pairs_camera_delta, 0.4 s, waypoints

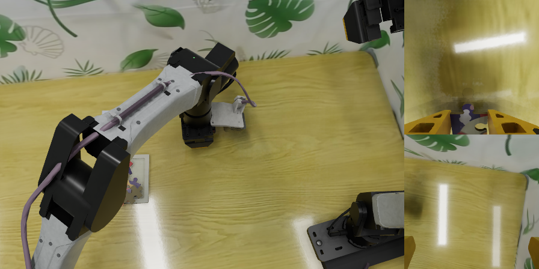R 288 -179 559, -12 -4 99, 97 -23 11, 94. L -8 -4 792, 1 40 92, 10 91 -40, 29. Camera 753, 0 -40 -92

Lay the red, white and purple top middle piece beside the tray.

R: position x=+0 y=+0 z=+0 | L: position x=+6 y=+5 z=+9 rotation rx=+0.0 ry=-0.2 rz=+0.0 grip=-3
